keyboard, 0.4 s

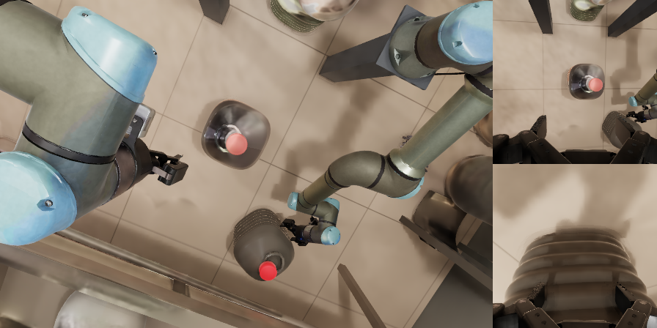R 261 1373 -664, -45 83 -34, 56 -3 -83, 87. L -140 543 -96, 10 99 -5, 90 -12 -42, 87. Camera 1531, 4 97 -22, 100 -5 0

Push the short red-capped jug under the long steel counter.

R> a3 r2 s2
